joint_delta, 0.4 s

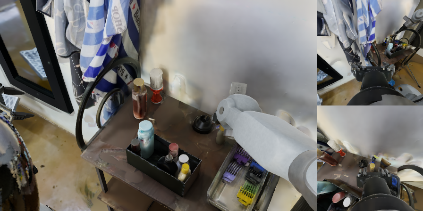R joints -134 -69 79 86 139 -23 24, 657 -45 142, 52 23 -82, 39 -92 -1, 52. L joints 143 -53 -114 -122 -52 34 52, 300 458 233, 75 -31 -59, -39 -92 -3, 102. Camera 17 -229 947, 54 38 -75, 58 -82 0

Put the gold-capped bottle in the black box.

R501498500500503504508500
